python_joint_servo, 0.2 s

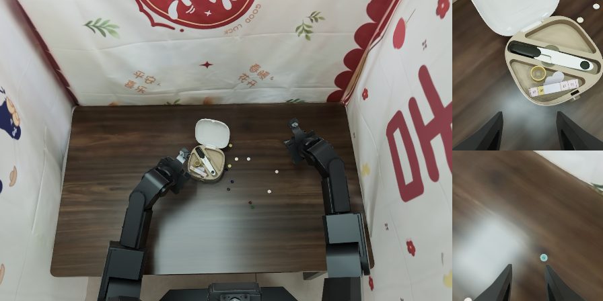R joints -36 19 11 -67 -24 32 58, 601 -210 82, 57 34 -74, 57 -82 6, 30. L joints 23 -15 -13 91 24 -28 -70, 504 143 89, 53 -36 -76, -65 -75 -10, 48. Camera 56 24 1254, 40 -2 -91, -2 -100 1
right.servo_j([-0.622, 0.327, 0.200, -1.163, -0.424, 0.559, 1.011])
right.gripper.move(0.030)
left.servo_j([0.406, -0.264, -0.224, 1.580, 0.425, -0.496, -1.214])
left.gripper.move(0.048)

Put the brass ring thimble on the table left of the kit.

right.servo_j([-0.811, 0.315, 0.308, -0.759, -0.396, 0.714, 0.922])
right.gripper.move(0.025)
left.servo_j([0.619, -0.244, -0.347, 1.316, 0.548, -0.650, -1.359])
left.gripper.move(0.027)
